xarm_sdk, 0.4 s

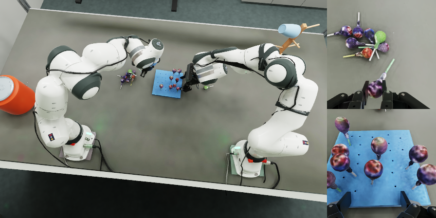R 429 -85 21, 5 67 -74, 100 -7 1, 84. L 457 175 68, 6 30 -95, 96 -26 -3, 26. Camera -200 -5 1206, 34 2 -94, 9 -100 2
right.set_servo_cartesian([429.0, -84.8, 20.5, 179.5, -42.0, 86.5])
right.set_gripper_position(803)
left.set_servo_cartesian([457.2, 174.6, 68.2, -178.5, -18.0, 74.3])
left.set_gripper_position(246)

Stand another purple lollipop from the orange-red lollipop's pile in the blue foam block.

right.set_servo_cartesian([429.1, -84.6, 1.6, 180.1, -41.8, 86.5])
right.set_gripper_position(807)
left.set_servo_cartesian([414.5, 142.0, 122.1, -166.5, 14.8, 87.4])
left.set_gripper_position(3)
